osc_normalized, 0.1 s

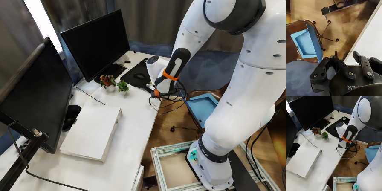R 395 90 59, 0 -31 -95, 16 94 -30, 57. Camera -159 353 733, 67 -13 -73, -20 -98 0

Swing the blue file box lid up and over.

[0.015, -0.169, -0.027, -0.046, 0.005, 0.044, -0.27]
